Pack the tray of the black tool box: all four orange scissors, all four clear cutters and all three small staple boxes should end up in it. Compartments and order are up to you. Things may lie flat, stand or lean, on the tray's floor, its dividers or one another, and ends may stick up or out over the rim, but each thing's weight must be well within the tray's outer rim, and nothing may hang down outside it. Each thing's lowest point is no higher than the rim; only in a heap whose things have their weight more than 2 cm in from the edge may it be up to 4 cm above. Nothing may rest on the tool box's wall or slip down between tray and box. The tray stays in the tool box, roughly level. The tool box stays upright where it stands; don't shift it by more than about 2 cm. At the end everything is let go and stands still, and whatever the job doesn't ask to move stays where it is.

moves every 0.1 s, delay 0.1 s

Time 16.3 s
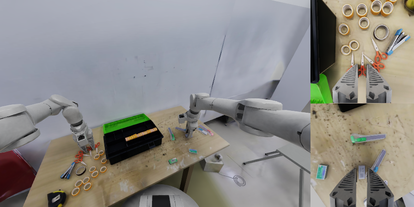C529 R563662411501599516497484599040e577559317 L388663381496600507417501445030e405536310 E500530

R497504498e500496502 L499503499
R497504497e500495502 L499503499
R498502498 L499503499
R498503497499500501493 L500503499
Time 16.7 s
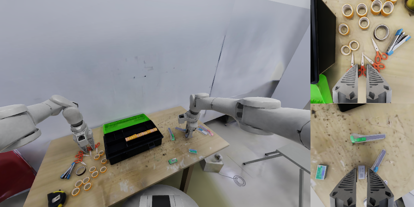C529 R563662411501599517497483599040e578558318 L388664382496600507417501445030e405536311 E500530

R498503497499500500493 L500503499
R499504497499500500495 L499502499e502497504
R499504497 L499502499e503496504
R499503498
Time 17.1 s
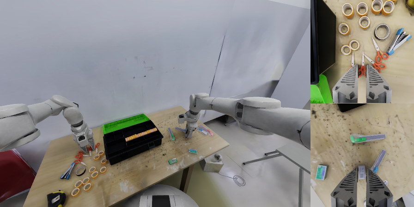C529 R563662411500599517497484599033e578558318 L388664382496600507417501445030e406535311 E500530

R499502499 L499502499
R499502499 L499502499
L499502499
L499502499
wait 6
L499501500
L499499500
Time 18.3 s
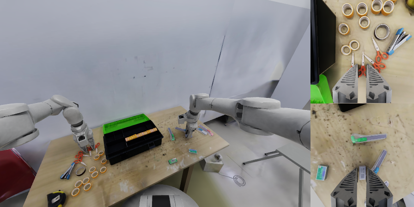C529 R562662410500599516497484599033e578558318 L388664382496600507417501445030e406535312 E500530

R500501500500500500495 L499500499500501501495
R500501500500500500495 L499500499500501501495
R502501501500501500494 L501501500500500500494e501500502
R502500501500501500494 L502500501500500499494e504500504
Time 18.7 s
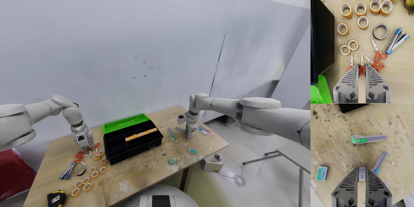C529 R562663410500599516497484599028e578558318 L387664381495600507416500445025e405535311 E500530

R501500501500500500494 L501499502500500500494
R499500501500500500494 L501500500499500500494
R500500501500500500495 L501502498499501500494
R500500501500500500495 L501501500500501500494
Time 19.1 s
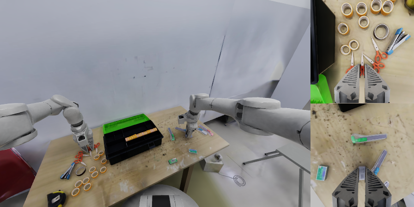C529 R562663410500599516497484599023e578558318 L387664381495600507416500445017e406534311 E500530

R500500501500500500507 L501500500500500500494
L499500500500499500495
L500500501500499500507
R499497500 L500494501
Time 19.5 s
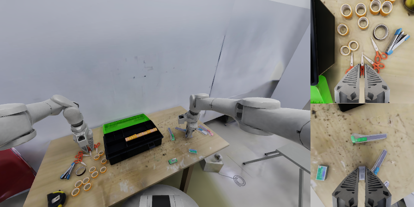C529 R563663410500599516497484599023e578558318 L387664381495600507416500446016e405534311 E500530

R499493500 L500488501
R502484500 L500473501
R503477501 L499460502
R503475502 L497457503
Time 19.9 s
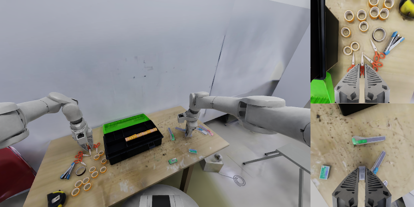C529 R561659410500599516497484599023e580557318 L388657381495600506416500445016e402532308 E500530

R503477502 L497460502
R503484502 L499470502
R503489502e506488504 L499480502
R502495501e504490503 L500490501
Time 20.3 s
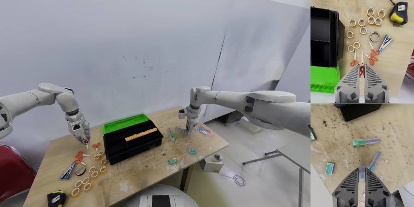C529 R562652410500599515497485599023e584553318 L387644381495600507417499445016e397527304 E500530

R503494504 L500495501
R502498502 L501498500
R502500500
R502500500
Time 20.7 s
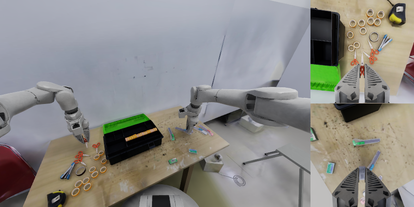C529 R562650410500599516497484599023e585551319 L387642381495600507417499445016e396526304 E500530

R502501501
hold
hold
hold
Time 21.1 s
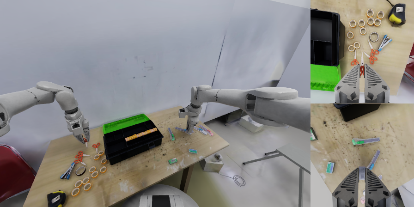C529 R563650410500599516498484599023e585551319 L387642381495600507416500445016e396526304 E500530

hold
R494498500500502501500 L504495500500497499500
R489496501501504502500 L508491499500494499500
R477489504502509504500 L515483498500486500500
R468484506503513505500 L523478495499479500500
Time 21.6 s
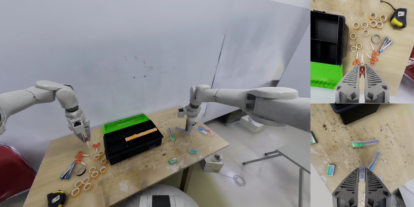C529 R559649410499599517502483599023e585551319 L391639381496600507420501440016e395525302 E500530

R457480506504517507500 L528482492499475500500e489484487
R450478506504520508500 L530488492499473500500e494476494
R448479505503521509500 L531484501502471500500
R446479504503521509500 L533485504503471500500
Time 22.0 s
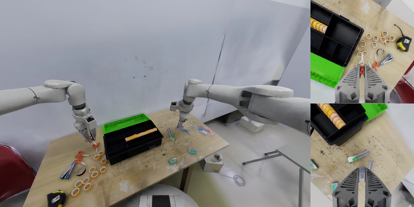C529 R542640414494597524528479594023e579550321 L403634376495600502445499416016e391520298 E500530

R446481503503520509500 L533493498501472501500
R446483502502520510500 L533495498500472501500
R446489502501520511500 L536495498500472500500
R446495500500520511500 L536497496500472501500
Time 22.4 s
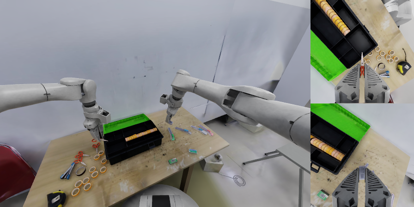C529 R521630418489594532557480579023e565551322 L416631375494600501483500401016e393516300 E500530

R445502498500519511500 L535498495500472501500e519492522
R444505497500518512500 L537498495500472501500e523491524
R453501502500517511500 L532495500501474502500
R456503499499515509500 L532499498501476502500
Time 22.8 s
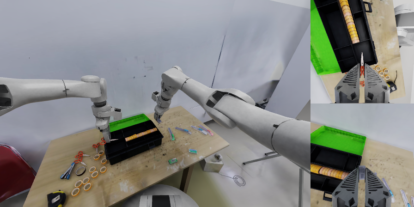C529 R502628420483591538579489561023e548551320 L431630372494600498523499403016e400514308 E500530

R463512496499510507500 L523515495500483502500
R469517497499507506500e483502493 L515527494499489501500e516513514
R484524498499504504500 L506535495499494501500e512514510
R496526502 L500535500
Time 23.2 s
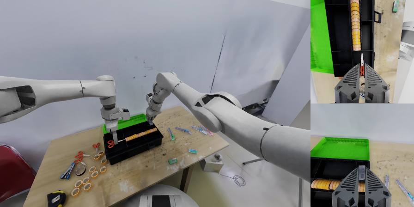C529 R489632420480590540587498549023e537550317 L440635371494600497543500410016e407518314 E500530

R499523501 L499530498
R500517501 L500524497
R500508501 L501513499
R501502501e503504500 L501507499
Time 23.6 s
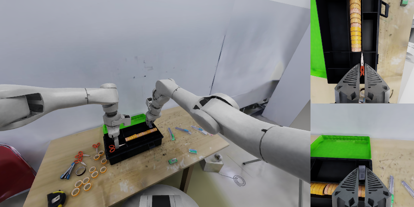C529 R488639420480590540588498548023e536551316 L439645371492600497544501410016e409523315 E500530

R501500502 L500503500
R502501503 L500502500
R501500503 L500502500
L500502500
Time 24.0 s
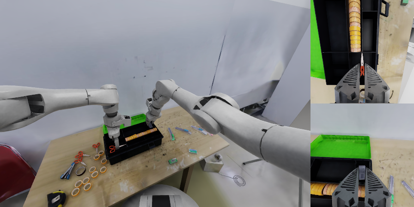C529 R488640420480590540588498548023e536551316 L439645371493600497544501410016e409524315 E500530

hold
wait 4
R500500500500500500514 L500501500500500500514
R500500500500500500507 L500500500500500500511
L500500500499500500507
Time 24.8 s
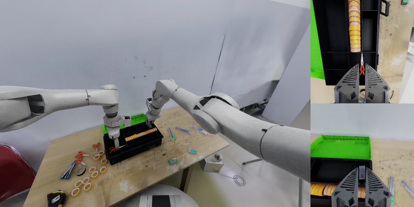C529 R488639420480589540587498549029e536551316 L439646370492600497544501410023e409524315 E500530

R502502499
R501502499
R501502499
R502496498 L500491501
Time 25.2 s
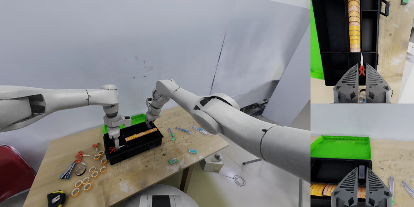C529 R488639420480589540587498548030e537552316 L439646370493600496544500410026e409523315 E500530

R502491497 L500483501
R503482495 L499471502501501500500
R504477492 L497463502
R511482489499497498500 L489469506501508500500e495466494
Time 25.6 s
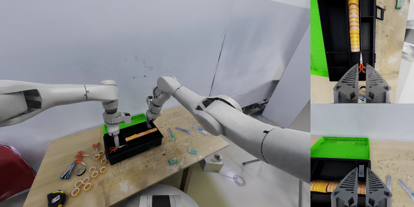C529 R489634419480589540588498548030e539553317 L440638370493600496543499410026e408519314 E500530

R517490486498494496500 L481478511501516500500e493467492
R528496484498492494504e546499514 L477483518502523499500
R543495490499492493500 L472490518502526499500
R553495489498489492507 L470496515502527499500
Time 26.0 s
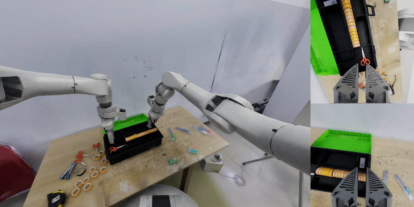C529 R495631411481592535582495557031e551554320 L433632373493600498519500402026e405509311 E500530

R555496480496486491506 L469498514502528499500
R559494479496486490507 L469499512501528500500e492490491
R558494479496485491505 L468499511500527501500e496490494
R555501478496485492505 L469493518502528501500
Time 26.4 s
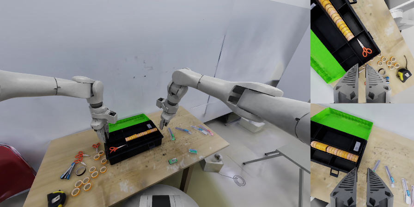C529 R516633400487596525568490573038e573548323 L421633377493600501480500402026e400507306 E500530

R552507480496485493500 L468497515501528501500
R548515479496485494500e542473493 L468501511501528501505
R546518480496485495500e537476492 L468502510501528501505
R544517483496486496500 L468508507500527502500e509503510
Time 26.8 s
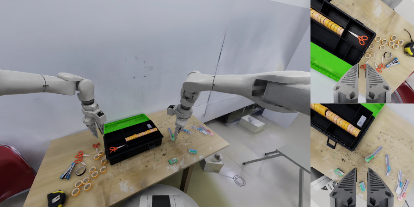C529 R538640389494599515550490586041e590539321 L409631384494600507443503418029e399506306 E500530

R542520480495486496500 L468513508500527502500e514506516
R540522479495486496500 L475522510500523502500
R538521480495486497500 L481535504499518502500
R530517484495489498500 L488546500499512502500
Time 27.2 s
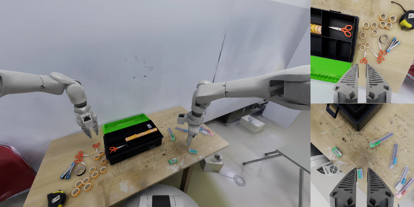C529 R556649380499600507531494595041e600535317 L398637388495599510419502441030e404510311 E500530

R524513487496491499500 L493549499499507501500
R516509492498494499500 L496539498499504501500
R511506494498496499500 L497527497499503501500
R503503497 L497513498
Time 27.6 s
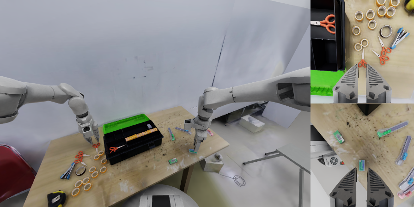C529 R566654375501600502521498598041e605534314 L396653389495599511414501450030e410519316 E500530

L497506498
L497502499
L498501499
L498501499
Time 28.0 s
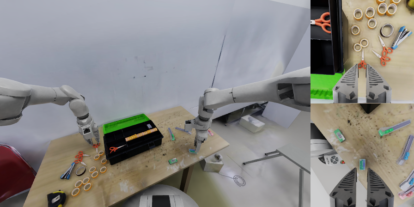C529 R566655375501600501520499598041e605534314 L396655389495599511413501450030e411521317 E500530

L497501499
L497501499
L498501500
hold
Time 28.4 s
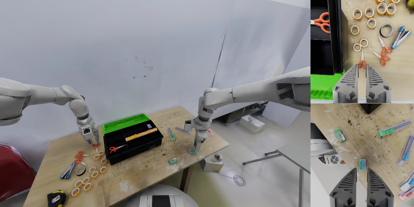C529 R566655374501600501519499598041e605534314 L395655389495599511413501450030e411521317 E500530

hold
hold
hold
R494508502 L502510497499502500500
R487516503 L503519494499504500500
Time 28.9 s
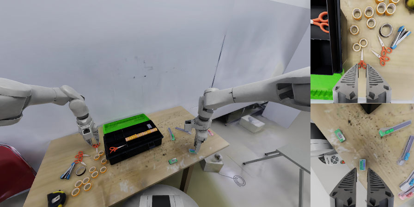C529 R566655375501600501519499598041e604535314 L395655388494599511413500451030e412521317 E500530

R488519501 L502521494
R493518498 L500517497
R497513499500500501496 L499512500
R497508499 L500509500
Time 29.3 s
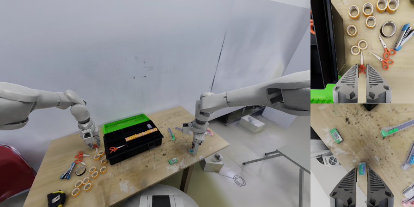C529 R564661375501600501519499598041e601538315 L396662387495599510411500454030e414525318 E500530

R497505500500501501495 L500505500500499500495
R498503501500501501494 L499503501501499500495
R498502500500500500495 L499501502501499500494
R497501500500500500494 L498500502500500500494
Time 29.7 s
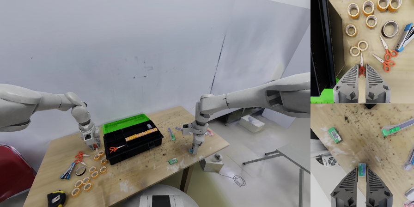C529 R564663375501600501519498598033e601540315 L396664386495599510411500453025e414526319 E500530

R498501500500500500494 L498499503500500500495
R499501499500501500494 L500501501500500500494
R499501499500501500494 L500501500500500500494
R499501499500500501494 L498500501500499501494
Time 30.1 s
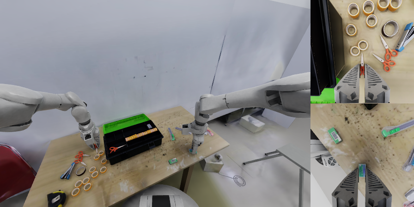C529 R563663376501600502519498598025e601540315 L396664387495599510411500454016e415527319 E500530

R500501499500500501495 L499500501500499501494
R499500500500500500507 L502500502501500500495
R499500500 L502500502501500499495
R499498500 L500494501500500500507
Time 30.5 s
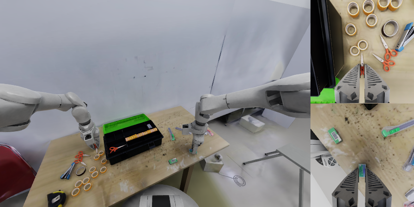C529 R563663375501600502519498598025e601540315 L396664387495599510412500453015e414526318 E500530

R500496500 L498489499
R500490500 L501476500
R502484501 L501466500
R502487502 L502474501
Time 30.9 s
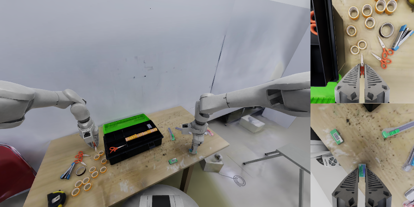C529 R562661375501600502519498598025e602539315 L395658387494599510412499453015e412522317 E500530

R502487502 L502475501
R502487500 L502473500
R502486501 L502472501
R503491501 L502482500
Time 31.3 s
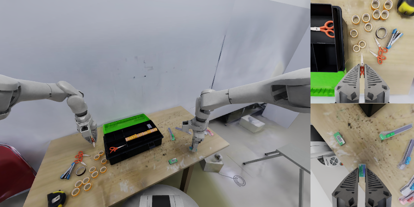C529 R562656375500600502519498598025e603536315 L395647387494599510412499453015e408515314 E500530

R503493500 L502485500
R503494499 L502486499
R503494500 L502486500
R503495500 L502489499
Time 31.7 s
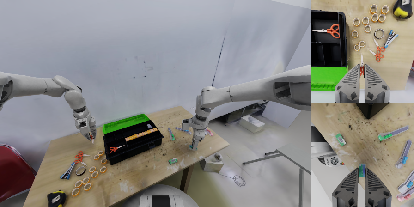C529 R562653375500600502519498598025e603534315 L395641387494599510412499453015e406512313 E500530

R503496500 L502491499e494498495
R503497499 L502493499
R503498499 L500499496
R502498499 L500499497
